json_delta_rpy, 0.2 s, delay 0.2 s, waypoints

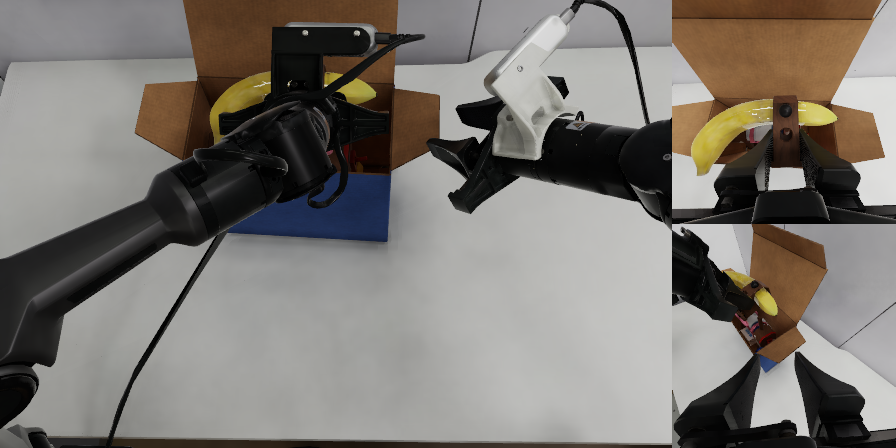R 337 -108 279, 52 63 -57, 77 -63 1, 43. L 375 42 263, 65 0 -76, -1 -100 -1, 30. Camera -11 -21 851, 40 5 -92, 1 -100 -5

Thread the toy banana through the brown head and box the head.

{"right": {"position": {"x": -0.1, "y": -1.7, "z": -1.8}, "rotation": {"roll": 0.2, "pitch": 0.5, "yaw": -0.2}}, "left": {"position": {"x": 0.9, "y": -2.1, "z": -21.0}, "rotation": {"roll": -0.4, "pitch": -0.1, "yaw": 0.4}, "grip": 0.00}}
